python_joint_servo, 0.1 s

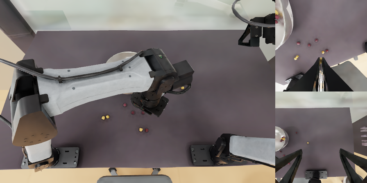R joints -14 78 99 -84 -6 -12, 279 -357 310, 47 0 -88, 0 -100 0, 98. L joints -67 117 103 -78 0 -34, 147 -44 115, -2 3 -100, -55 -83 -2, 7. Camera -33 -2 617, 45 -2 -89, -2 -100 1
right.servo_j([-0.236, 1.360, 1.731, -1.466, -0.111, -0.203])
right.gripper.move(0.098)
left.servo_j([-1.175, 2.041, 1.800, -1.364, 0.005, -0.590])
left.gripper.move(0.007)

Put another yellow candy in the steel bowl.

left.servo_j([-1.172, 2.029, 1.802, -1.362, 0.001, -0.584])
